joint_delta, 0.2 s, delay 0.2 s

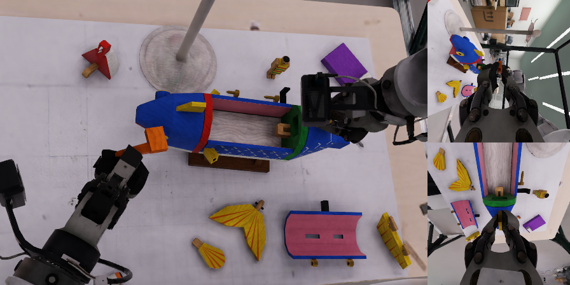R joints -23 -35 3 -98 -36 -33 53, 371 -195 164, 3 26 -96, 99 -11 0, 7. L joints 86 -28 -22 -117 -23 -30 35, 289 128 271, 84 -53 -11, 11 -3 99, 5. Camera 147 199 852, 26 -28 -92, -8 -96 27

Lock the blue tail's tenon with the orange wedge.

R501494499501504502509515 L500500500500500500500495
